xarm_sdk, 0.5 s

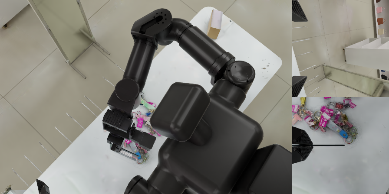R 212 141 130, -5 22 -97, -20 95 22, 3. L 374 444 234, 74 -29 -61, -36 -93 1, 103. Camera 44 194 1316, 16 -23 -96, -81 -59 0
right.set_servo_cartesian([212.5, 141.2, 129.7, 167.0, -0.1, -168.1])
right.set_gripper_position(25)
left.set_servo_cartesian([374.5, 444.4, 234.3, 178.6, -52.6, -19.9])
left.set_gripper_position(850)

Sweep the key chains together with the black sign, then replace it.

right.set_servo_cartesian([139.8, 143.4, 98.2, 153.0, 0.2, -148.1])
right.set_gripper_position(0)
